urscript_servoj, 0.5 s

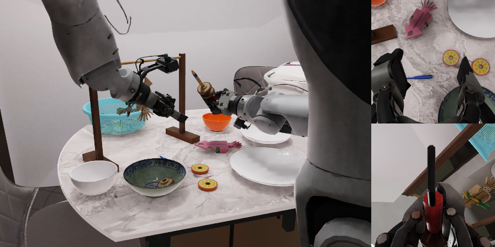R joints -96 -98 81 -96 37 -9 3, 490 -128 165, 100 5 -1, -4 74 -67, 7. L joints -8 -57 40 -74 45 -40 33, 417 57 167, -14 -83 -55, -98 20 -7, 68. Camera -193 560 407, 71 -63 -32, -66 -75 0
servoj([-1.6744, -1.7177, 1.4212, -1.6827, 0.6479, -0.1522, 0.0447]) # right
rq_move(239) # right
servoj([-0.1336, -0.9968, 0.6916, -1.2883, 0.7869, -0.7019, 0.5776]) # left
rq_move(111) # left

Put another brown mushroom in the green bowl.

rq_move(255) # right
servoj([-0.0708, -1.0488, 0.6045, -1.2448, 0.5861, -0.6522, 0.5794]) # left
rq_move(110) # left
